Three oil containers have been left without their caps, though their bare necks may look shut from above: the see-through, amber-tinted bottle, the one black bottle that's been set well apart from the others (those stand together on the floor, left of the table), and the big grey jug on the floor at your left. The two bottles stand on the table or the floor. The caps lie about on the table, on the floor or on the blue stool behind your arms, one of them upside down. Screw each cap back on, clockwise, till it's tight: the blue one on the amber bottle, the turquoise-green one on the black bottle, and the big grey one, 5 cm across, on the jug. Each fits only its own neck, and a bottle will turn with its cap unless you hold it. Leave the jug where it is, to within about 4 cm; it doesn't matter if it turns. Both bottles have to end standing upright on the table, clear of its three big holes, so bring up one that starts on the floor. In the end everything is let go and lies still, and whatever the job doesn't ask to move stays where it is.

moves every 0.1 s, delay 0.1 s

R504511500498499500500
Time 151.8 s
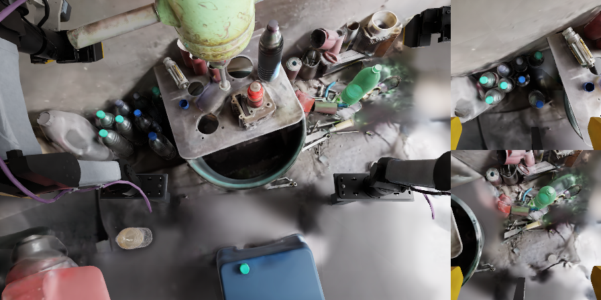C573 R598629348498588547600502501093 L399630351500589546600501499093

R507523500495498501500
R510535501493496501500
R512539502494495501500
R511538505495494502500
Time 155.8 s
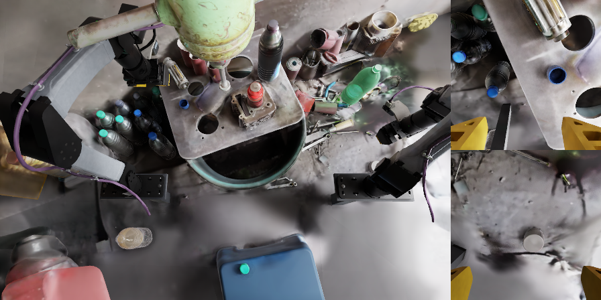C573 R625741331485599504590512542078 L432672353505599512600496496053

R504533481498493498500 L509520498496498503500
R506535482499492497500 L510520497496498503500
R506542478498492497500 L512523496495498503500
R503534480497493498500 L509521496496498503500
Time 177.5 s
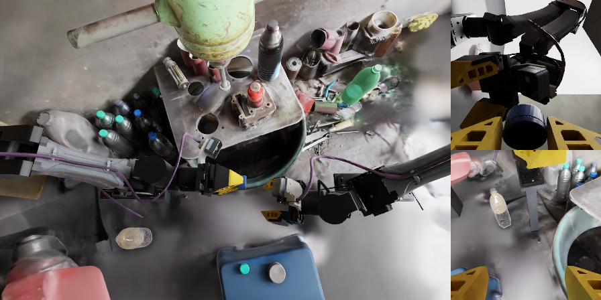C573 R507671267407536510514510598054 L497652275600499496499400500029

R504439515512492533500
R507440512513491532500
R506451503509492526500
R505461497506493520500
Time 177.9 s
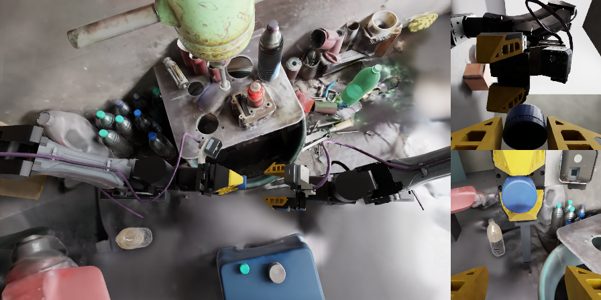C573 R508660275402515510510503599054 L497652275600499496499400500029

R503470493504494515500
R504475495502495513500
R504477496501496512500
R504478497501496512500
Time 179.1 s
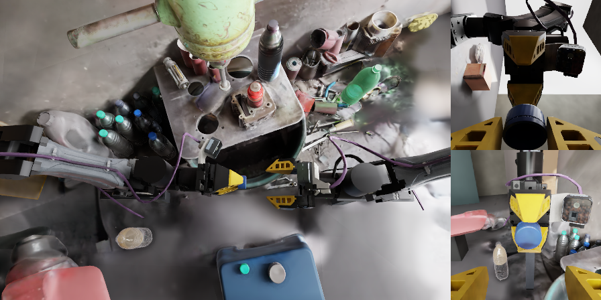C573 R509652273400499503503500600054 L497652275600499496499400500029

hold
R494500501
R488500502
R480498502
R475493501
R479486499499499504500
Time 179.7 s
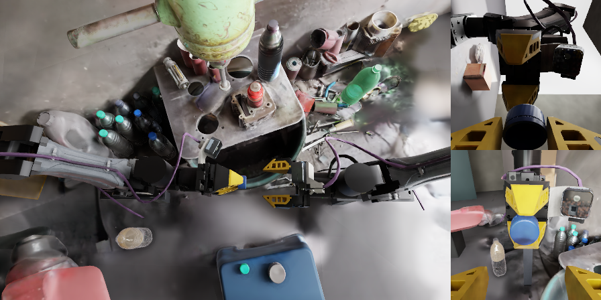C573 R506655274400503505505499600054 L497652275600499496499400500029

R481481499499499506500
R482481499499499507500
R481485500499499505500
R486487499499499504500
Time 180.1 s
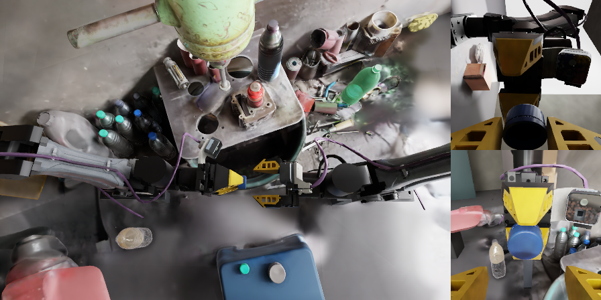C573 R501654274400502505505499600054 L497652275600499496499400500029

R487487499499499504500
R487488499499499504500
R485491499
R488491499
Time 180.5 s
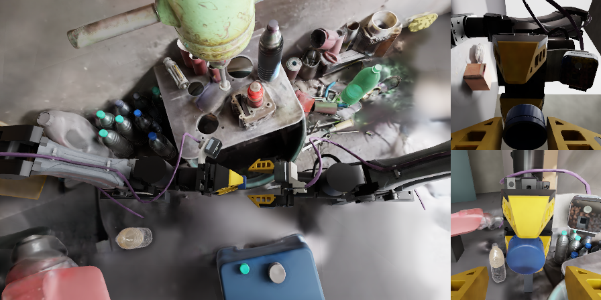C573 R498653274400501504504499600054 L497652275600499496499400500029

R488490499
R488490500
R489492500
R491493499
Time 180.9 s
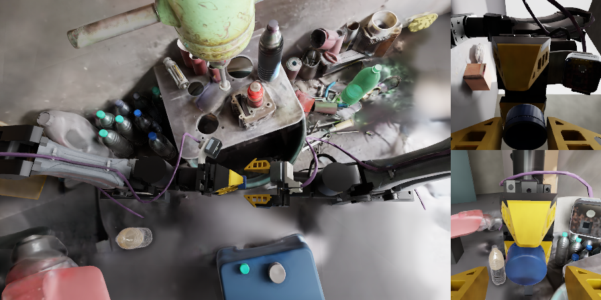C573 R496653274400500504504500600054 L497652275600499496499400500029

R493493499
R493493499
R493493499
R493494499
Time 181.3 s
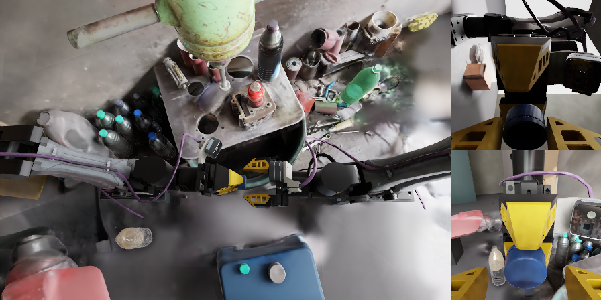C573 R496652274400500504504500600054 L497652275600499496499400500029

R495494499
R498497499
hold
hold
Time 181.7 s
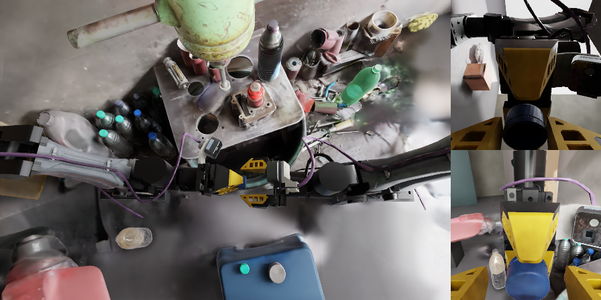C573 R494651274400499504504500600054 L497652275600499496499400500029

hold
R499500500500500500491
R500500500500500500491
R500500500500500500482
R500500500500500500482
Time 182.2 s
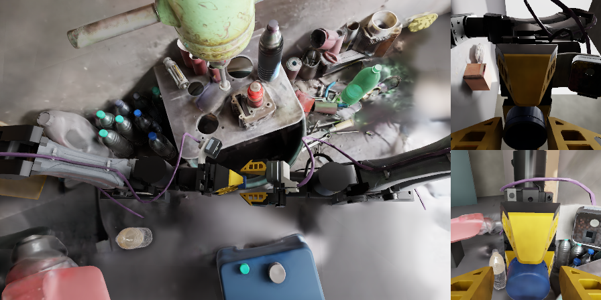C573 R494651274400499504504500600045 L497652275600499496499400500029

R500500500500500500482
R500500500500500500482
R500500500500500500482
R500500500500500500491
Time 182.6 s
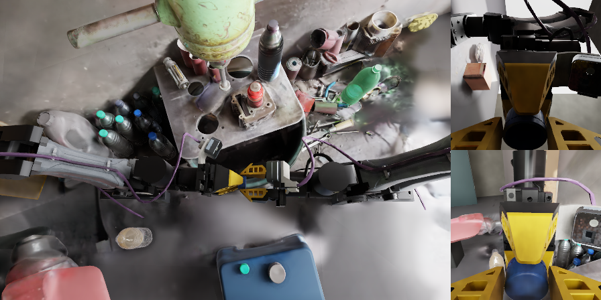C573 R494651274400499504504500600029 L497652275600499495499400500029

R500500500500500500491
R500500500500500500491
hold
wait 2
L500500500500500500520
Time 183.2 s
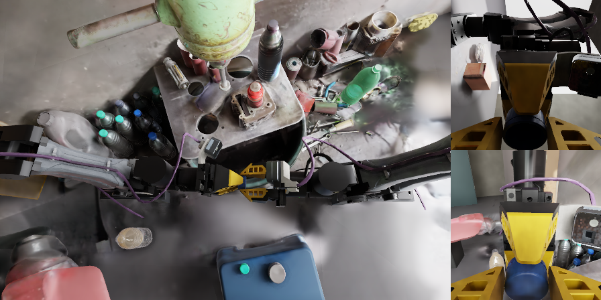C573 R494651274400499504504500600029 L497652275600499495499400500029

L500500500500500500520
L500500500500500500513
hold
hold
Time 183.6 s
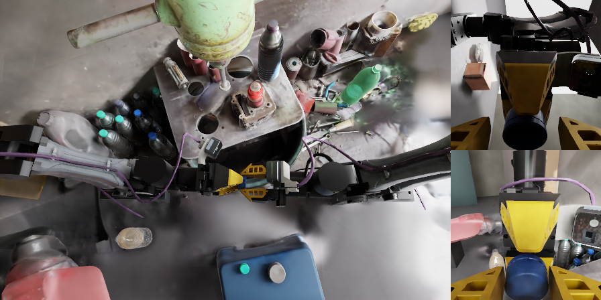C573 R494651274400499504504500600029 L497652275600499495499400500048

hold
L493500500
L486500501
L479501497503502500500
L475500493506504499500
L480505483511507500500
L484512475515510502500
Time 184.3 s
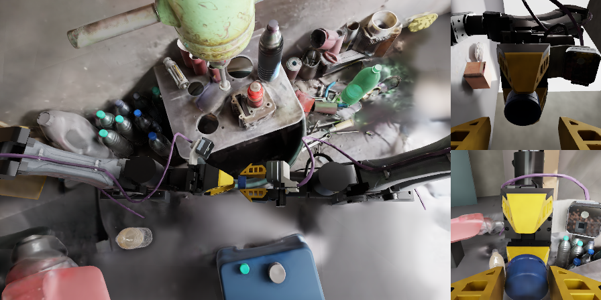C573 R494651274400499504504500600029 L491651275600498495498400498048

L490519469520512504507
L492520468522513504507
L495520467524514503507
L497522467524514503500
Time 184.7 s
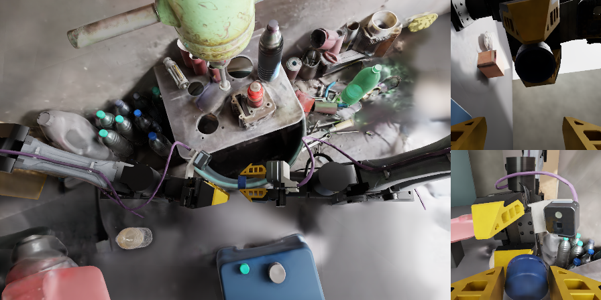C573 R494651274400499504504500600029 L488656265598503483500402480055

L499524466525515503505
L501525466525515503500
L503521466524515502505
L505515466523515500500
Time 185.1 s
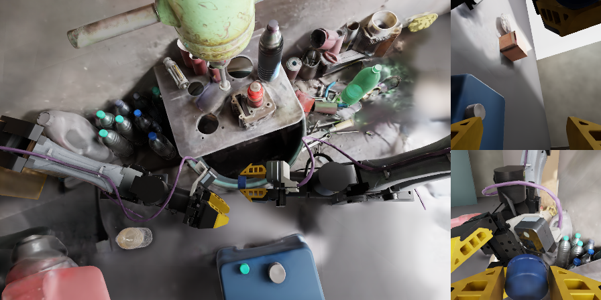C573 R494651274400499504504500600029 L487667256594519472505410457061

L508511467522516499505
L510512468522516498500
L511515468522516498505
L511516467522517498500
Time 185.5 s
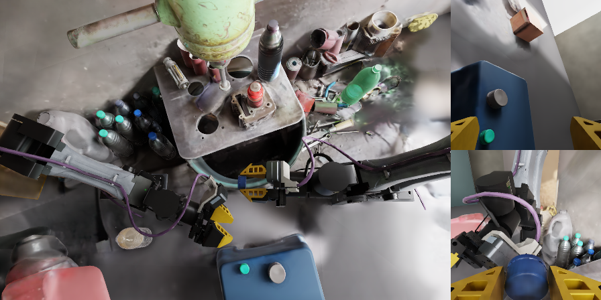C573 R494651274400499504504500600029 L489676247588532465502423436067

L512514468521518497505
L513513469520519497500
L514515470520520497500
L514518471520521498500
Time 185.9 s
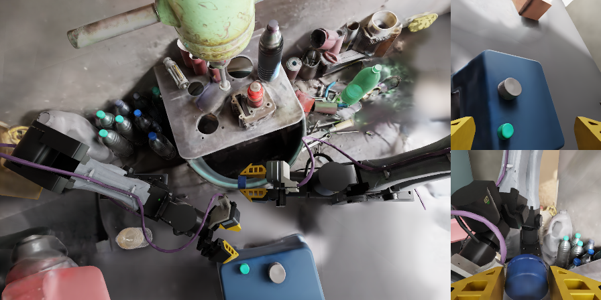C573 R494651274400499504504500600029 L493684240581542460492439421072

L515520472520522499500
L516522473519523499500
L517524475519524500500
L518527477519524501500
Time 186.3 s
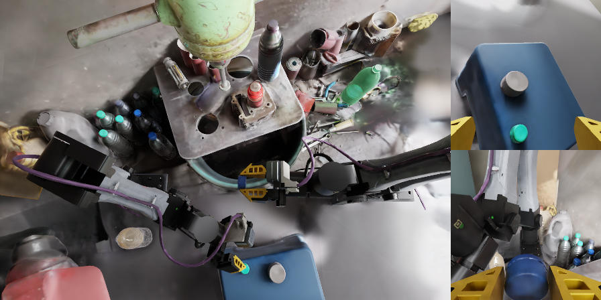C573 R494651274400499504504500600029 L499691233572552455477456413072

L519528480519523501500
L520530483519522501500
L520532486519522502500
L518533488519521502500
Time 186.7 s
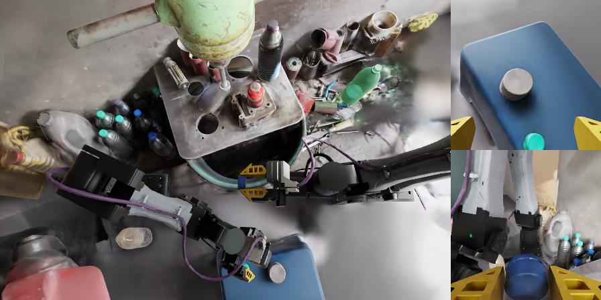C573 R494651274400499504504500600029 L506700227562562452459473413072

L511524492514516502500
L508522494513514502500
L507520494512513503500
L509520493511512503500
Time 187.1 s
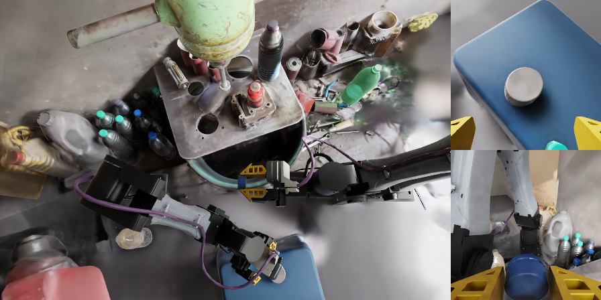C573 R494651274400499504504500600029 L511707225555569453448485416072

L507518494509510503500
L503516496508509503500
L502515496507508503500
L503513496506507503500
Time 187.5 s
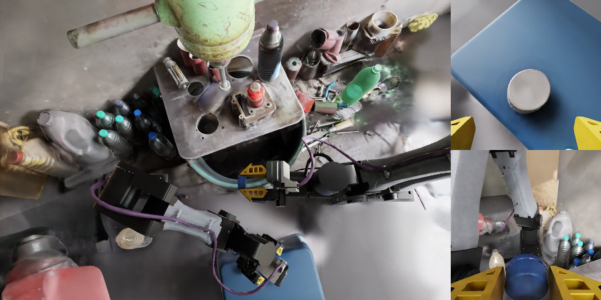C573 R494651274400499504504500600029 L514711223550575456439494421072

L504512496505506502500
L503512496505506502500
L503513496505505503500
L502511497505504503500
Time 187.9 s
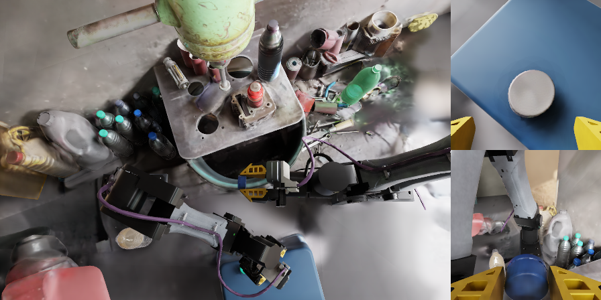C573 R494651274400499504504500600029 L516714222547577457435498424072

L501508498503503503500
L500507500502501502500
L500506499
L500506499
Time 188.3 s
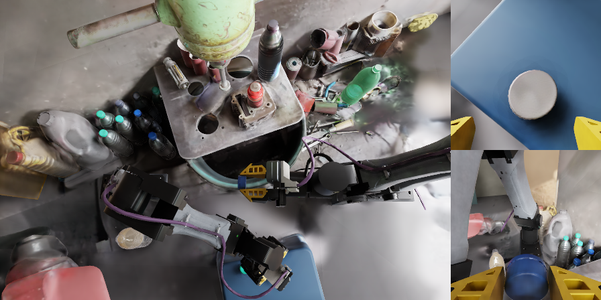C573 R494651274400499504504500600029 L516715222546578458433499426072

L500506499
L500505499
L500503499
hold
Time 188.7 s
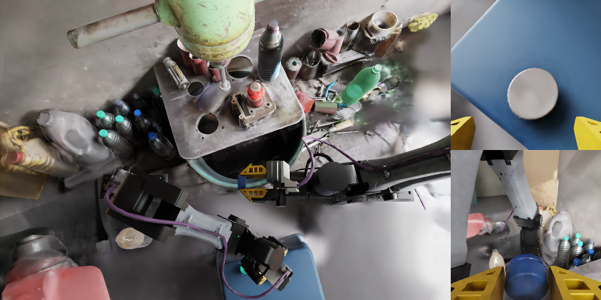C573 R494651274400499504504500600029 L516716222545579458433499426072

hold
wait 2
L500503496500497500500
L501507492500493501500
L504512489500488501500
